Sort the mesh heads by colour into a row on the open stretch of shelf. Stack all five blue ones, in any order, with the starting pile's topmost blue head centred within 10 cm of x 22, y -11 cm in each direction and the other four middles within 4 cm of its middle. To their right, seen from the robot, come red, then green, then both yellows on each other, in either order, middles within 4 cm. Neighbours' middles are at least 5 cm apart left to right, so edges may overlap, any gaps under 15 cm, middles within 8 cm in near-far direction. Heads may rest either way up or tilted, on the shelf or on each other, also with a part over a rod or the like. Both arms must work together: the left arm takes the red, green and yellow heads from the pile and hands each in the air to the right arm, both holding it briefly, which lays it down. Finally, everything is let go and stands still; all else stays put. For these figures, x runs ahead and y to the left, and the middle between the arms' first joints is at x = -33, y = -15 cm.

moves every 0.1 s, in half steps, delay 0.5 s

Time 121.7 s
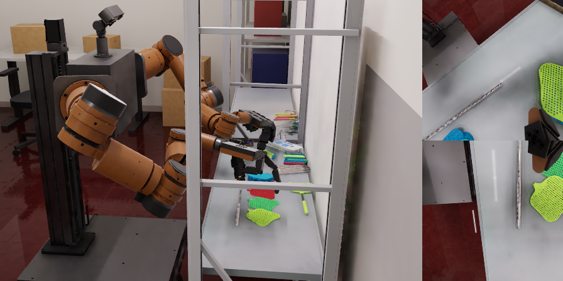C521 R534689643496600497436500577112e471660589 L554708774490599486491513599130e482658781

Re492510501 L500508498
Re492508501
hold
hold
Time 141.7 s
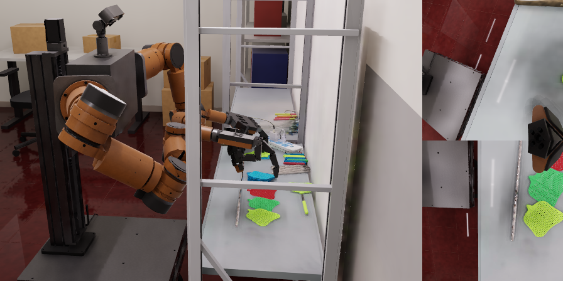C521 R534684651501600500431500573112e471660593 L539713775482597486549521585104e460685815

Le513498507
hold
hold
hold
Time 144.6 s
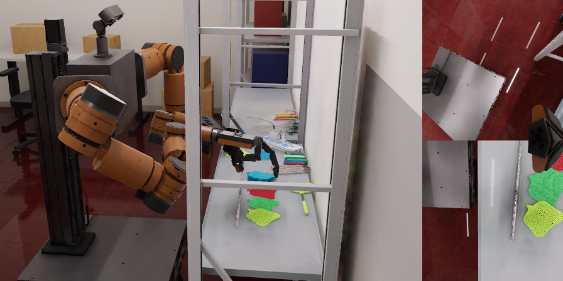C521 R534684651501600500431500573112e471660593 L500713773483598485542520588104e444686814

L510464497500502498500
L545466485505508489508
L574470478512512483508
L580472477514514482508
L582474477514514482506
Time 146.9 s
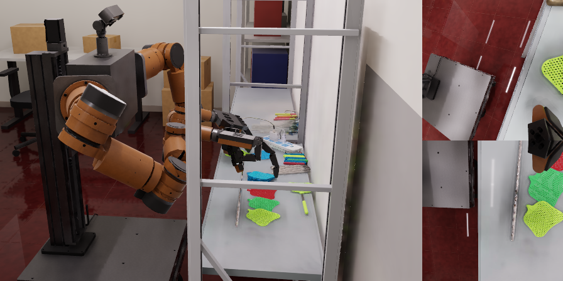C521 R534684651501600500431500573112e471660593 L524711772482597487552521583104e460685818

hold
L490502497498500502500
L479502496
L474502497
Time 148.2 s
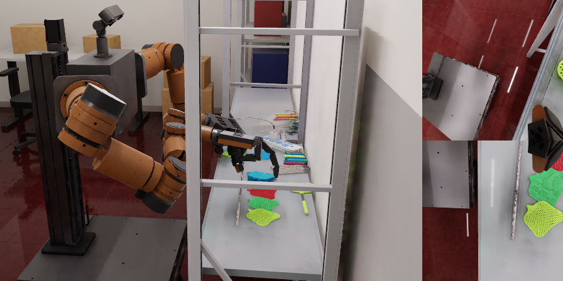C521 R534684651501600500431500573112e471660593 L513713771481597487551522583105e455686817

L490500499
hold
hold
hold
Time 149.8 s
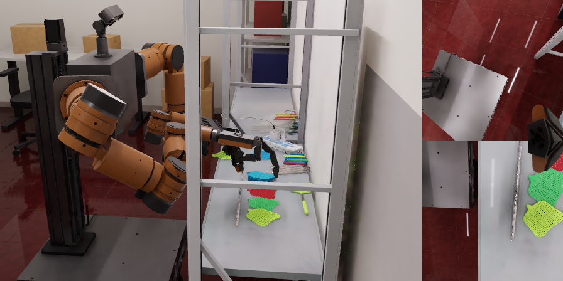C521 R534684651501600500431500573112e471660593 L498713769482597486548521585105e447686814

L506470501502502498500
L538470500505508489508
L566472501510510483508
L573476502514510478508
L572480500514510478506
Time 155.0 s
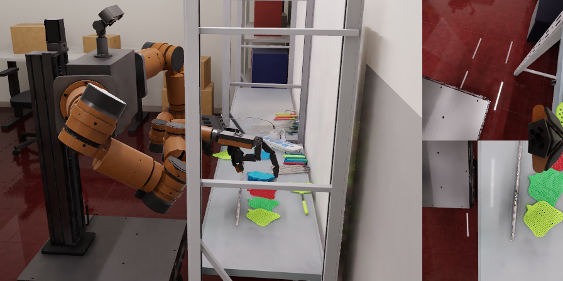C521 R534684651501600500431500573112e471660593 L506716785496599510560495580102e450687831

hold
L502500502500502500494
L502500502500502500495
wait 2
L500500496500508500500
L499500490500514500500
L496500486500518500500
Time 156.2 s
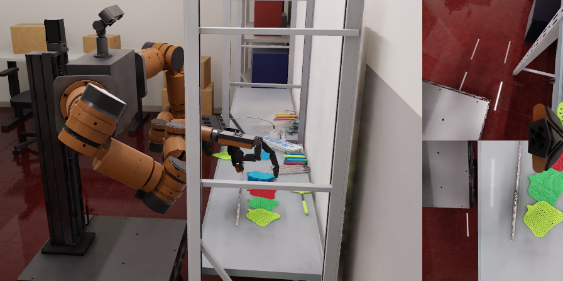C521 R534684651501600500431500573112e471660593 L506716784497599510565494576097e451686834

L498500482500522500500
L498500482500524500500e539486522
L498500482502522498500e545484521
L500498486502518498500
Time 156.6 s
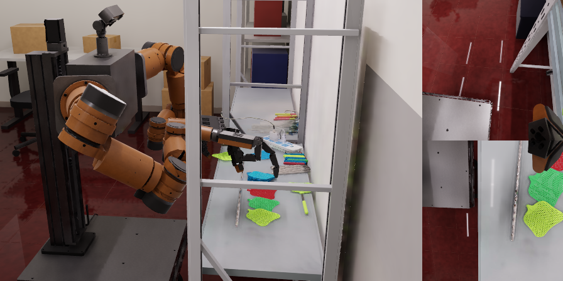C521 R534684651501600500431500573112e471660593 L505716780499599510577495563097e455685840

L501500490500514500500
L502500496500506500512
L500500500500500500512
hold
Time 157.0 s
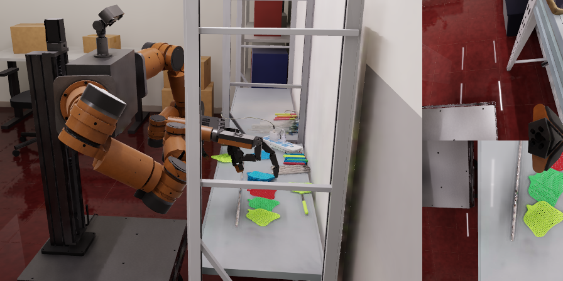C521 R534684651501600500431500573112e471660593 L504717776501599511587494549097e460682846

hold
hold
hold
L498498500500498504500
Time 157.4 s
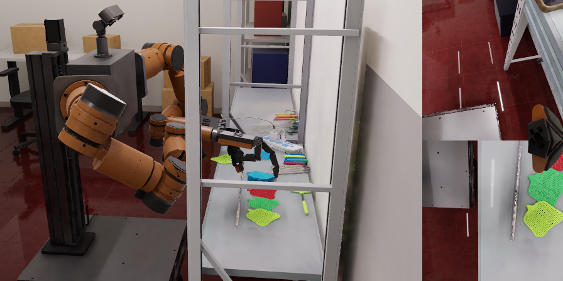C521 R534684651501600500431500573112e471660593 L504717774502599510590494544109e463681847

L498498502499494506500
L498500502498496504500
L498500500e509500493
Le509498493
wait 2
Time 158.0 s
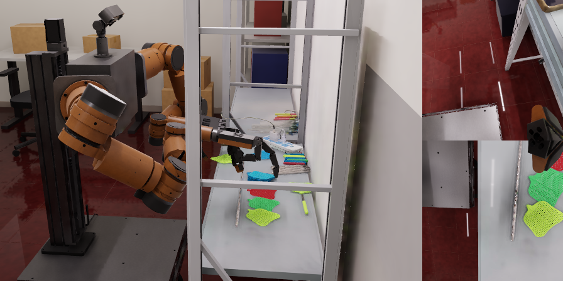C521 R534684651501600500431500573112e471660593 L504716774499600510589496546109e463681847

hold
hold
hold
hold
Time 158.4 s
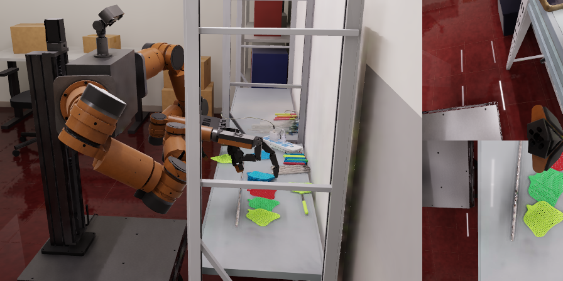C521 R534684651501600500431500573112e471660593 L504716775499599510589497546109e464681846

L502478498500496500492
L504458496500494500492
L516468476496472504500
L526482459497452506500
L525488451495448507500e476508352
L525492453495448507500e482490357
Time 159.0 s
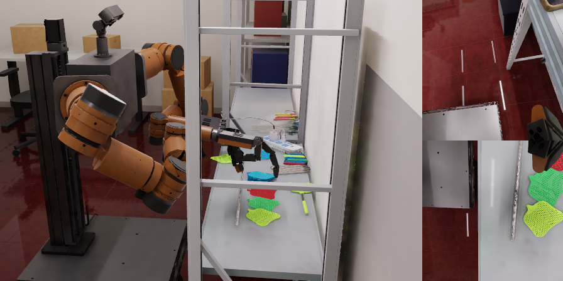C521 R534684651501600500431500573112e471660593 L504714775498599511588497547101e463682842

L518510464496466504500
L510530479498482504500
L505526493500490502500
L500516500
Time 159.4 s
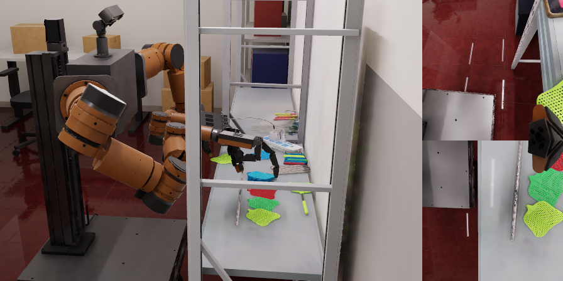C521 R534684651501600500431500573112e471660593 L508710768491599508570501572101e459685823

L498508500
hold
hold
hold
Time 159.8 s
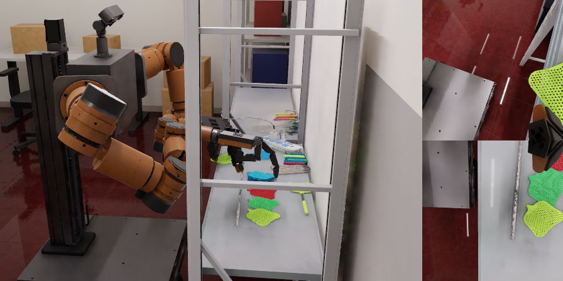C521 R534684651501600500431500573112e471660593 L511714763488599504555504583101e456683807

L496500496500504500500
L491500493500508500500
L490500497500514500500
L490500501500518500500
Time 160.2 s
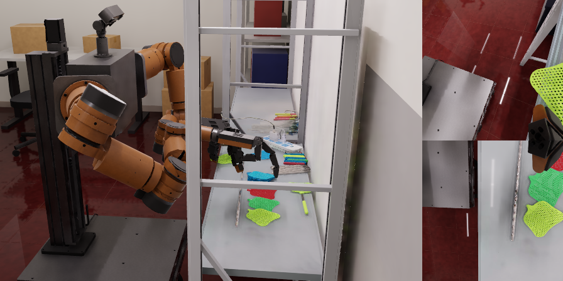C521 R534684651501600500431500573112e471660593 L511715763488599504555503583101e456684807

L492502501500518500500
L492500501500520500500
L490500503500520500500
L492502503500520500500
L492500503502520500500
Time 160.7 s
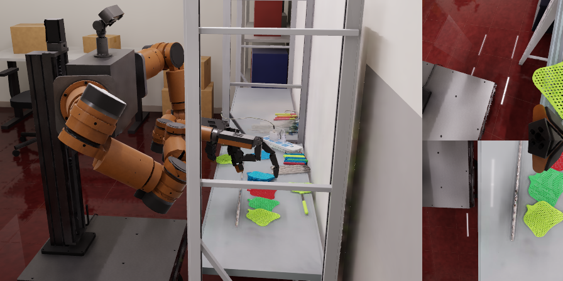C521 R534684651501600500431500573112e471660593 L509714762488599505563504577101e456684812

L492500505502518500500
L492502505500516500500
L494502505500514500500
L498500502500508500500e520494514
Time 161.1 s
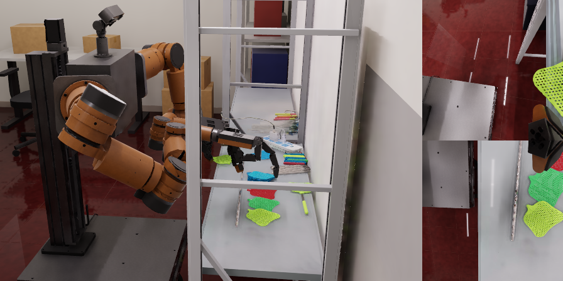C521 R534684651501600500431500573112e471660593 L507714762489599507576504565101e459685821

Le514496500
hold
hold
hold
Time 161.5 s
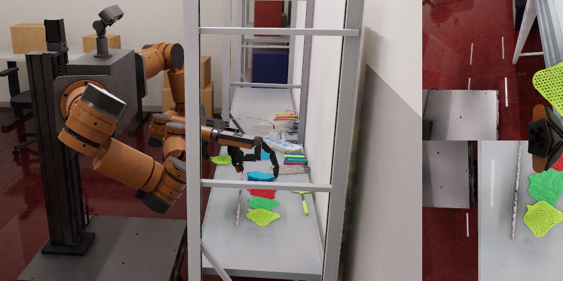C521 R534684651501600500431500573112e471660593 L506715763490599508583503556101e461685827

hold
hold
L502502502502498500500
L504502504502496498500
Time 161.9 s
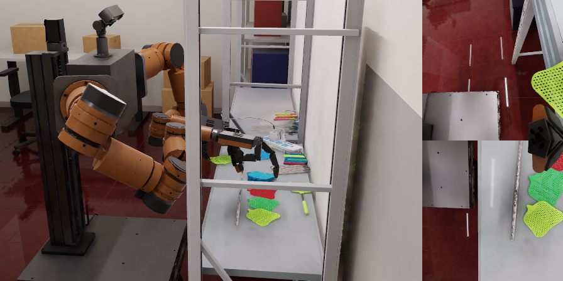C521 R534684651501600500431500573112e471660593 L506715763490599508583503556101e463684828

L503502506503490494500
L501502506507484491500
L498502502507486491500
L496500502505486491500
L500500502504492496500
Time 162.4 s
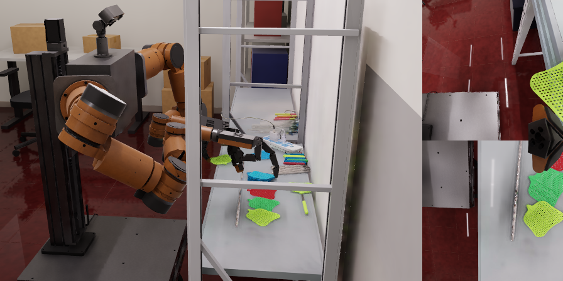C521 R534684651501600500431500573112e471660593 L506715763491599509582502557101e462684826

L504500500
L504500502
L502502502
L502504500
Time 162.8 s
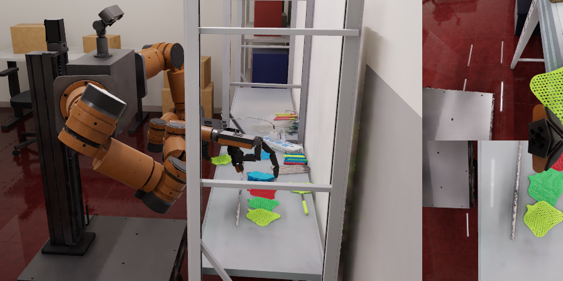C521 R534684651501600500431500573112e471660593 L506715765497599513575493566101e459685822

L502504500
hold
hold
hold
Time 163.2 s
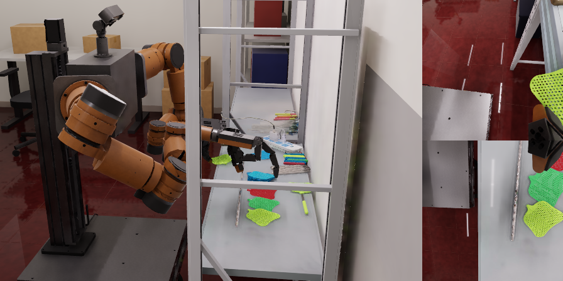C521 R534684651501600500431500573112e471660593 L507715765497599514575493566101e458685820

hold
L500500500500500496500
L498498500501502494500
L498500500502502496488
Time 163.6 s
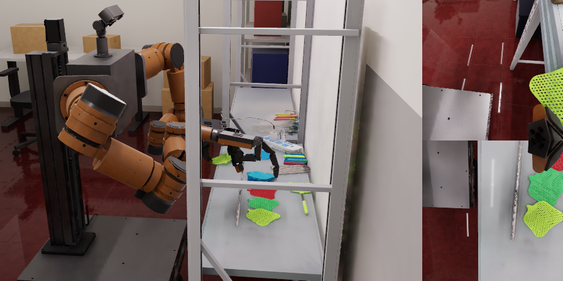C521 R534684651501600500431500573112e471660593 L507716765497599514575493566101e458685820

L500502498500500498488
hold
hold
L498502500502500498500
L496502498502500496500
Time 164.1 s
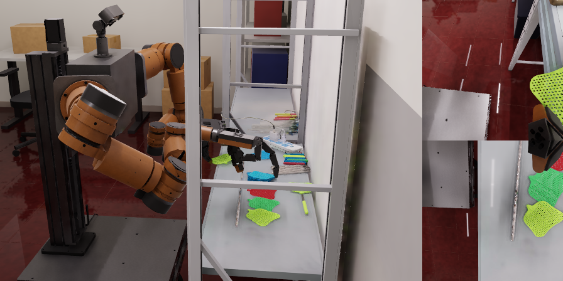C521 R534684651501600500431500573112e471660593 L507716765500599514575491566091e458685820

L496502498502500496500
L496504498501500494500
L498504498
hold
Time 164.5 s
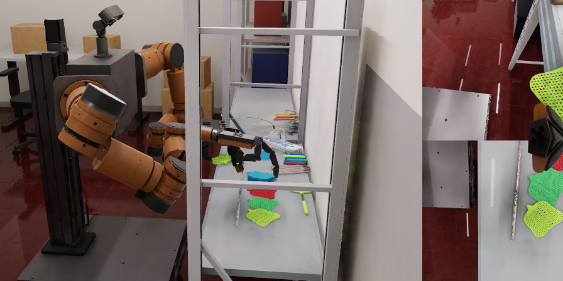C521 R534684651501600500431500573112e471660593 L507716765501599515575489566089e458685820

hold
hold
L502498502502500502500
L504498502
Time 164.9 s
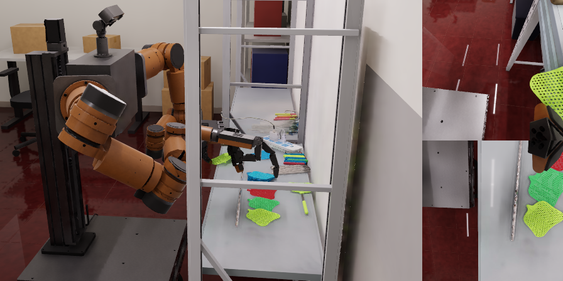C521 R534684651501600500431500573112e471660593 L506717764504599515574487566089e457685820

L506498501498496502506
L506498503497494506506
L504496504499498506500
L504496502498500504500
L504498502498500504500
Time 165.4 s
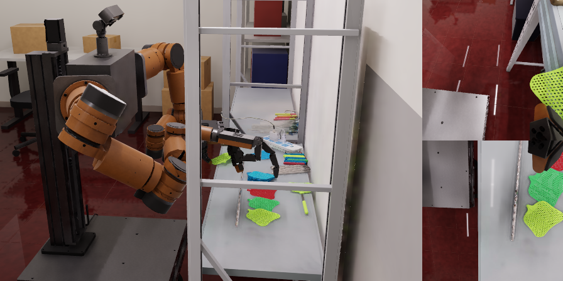C521 R534684651501600500431500573112e471660593 L506716765503599516574487565089e457685820

L504498502498500504500
hold
hold
hold
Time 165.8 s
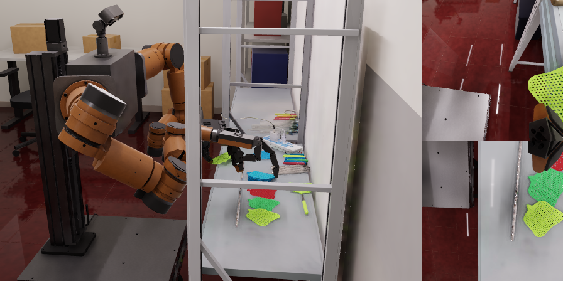C521 R534684651501600500431500573112e471660593 L507716765498599515573492567095e458685820

hold
hold
hold
L500498500
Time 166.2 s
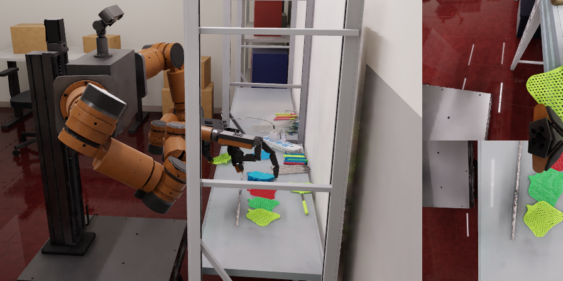C521 R534684651501600500431500573112e471660593 L508716765496599514574493567095e459685820

L500496500
L502496500
L502496500
L500494500
L500494500
L500494500
L500494500
hold
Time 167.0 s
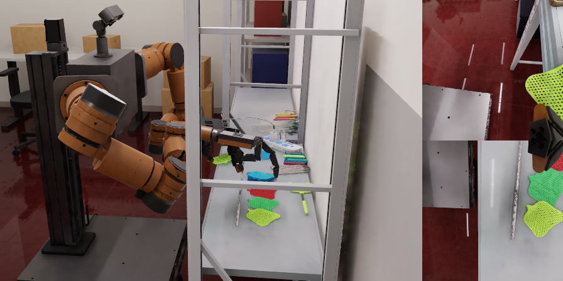C521 R534684651501600500431500573112e471660593 L508715765496599514574493567095e459685820

hold
hold
hold
L492500501498494500507
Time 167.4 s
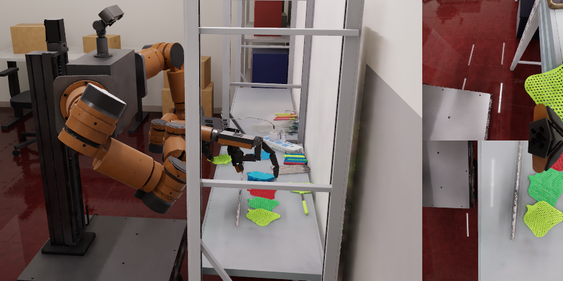C521 R534684651501600500431500573112e471660593 L508714765496599514574493567095e459685819

L484502500498488500507
L488508497500494500500
L496512498502500498500
L500510500504500496500
L500508500
L500508500502500496500
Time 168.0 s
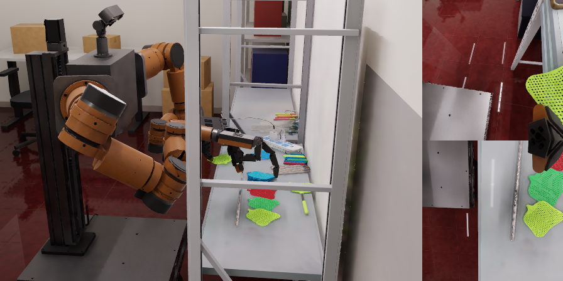C521 R534684651501600500431500573112e471660593 L506714765496599513570494571102e458685818

L500508500
L500506502
L500502500
hold
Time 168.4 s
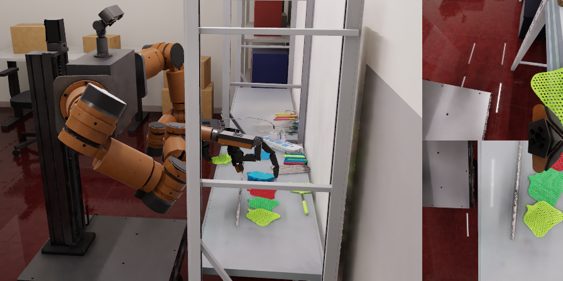C521 R534684651501600500431500573112e471660593 L506716765498599514570491571102e456685817

hold
hold
L500500500500502498500
L500500498502504496500
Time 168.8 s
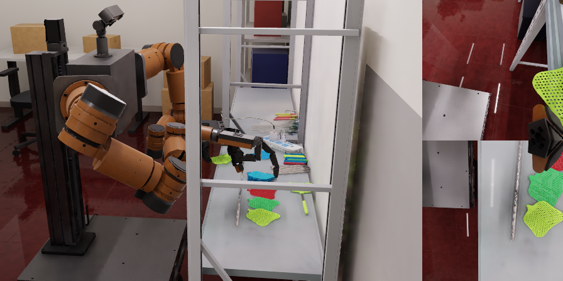C521 R534684651501600500431500573112e471660593 L506717765499599515570490571102e456685817

L500500498504504496495
L500500498504504496495
L500500500502502498494
L500500500500502498495
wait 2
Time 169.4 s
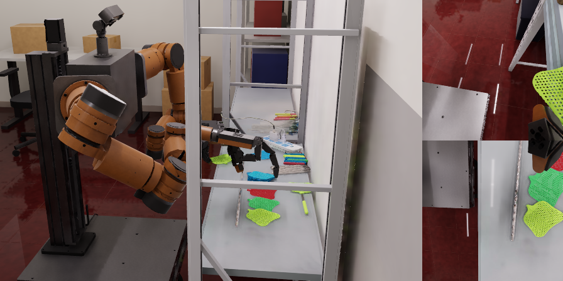C521 R534684651501600500431500573112e471660593 L506717765502599516571487569096e456685817

hold
hold
L500500500500500500491
L500500500500500500491
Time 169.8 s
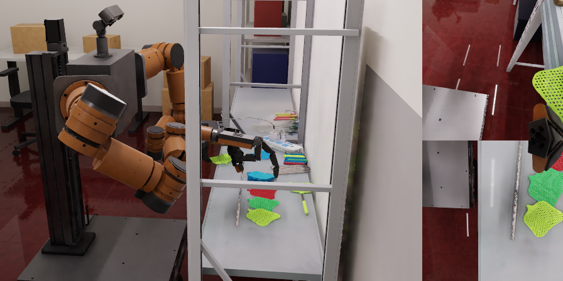C521 R534684651501600500431500573112e471660593 L506717765503599517572486568091e456685818

hold
hold
hold
hold
hold
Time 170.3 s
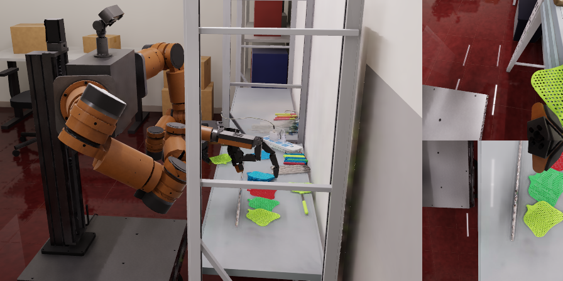C521 R534684651501600500431500573112e471660593 L506717765504599517572486568082e456685818

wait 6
L502494500
L506490499
L512484499
L516480498
L524480499
L530480501
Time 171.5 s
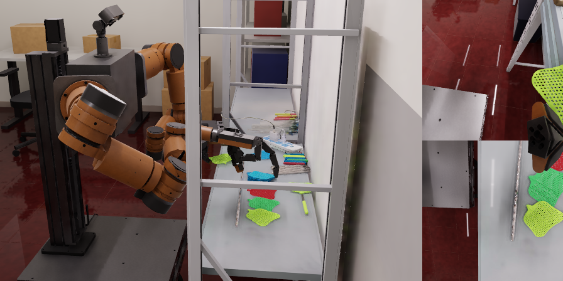C521 R534684651501600500431500573112e471660593 L506716765503599517572486568083e456685818

L528482499
L526484499
L514490500
L504498500
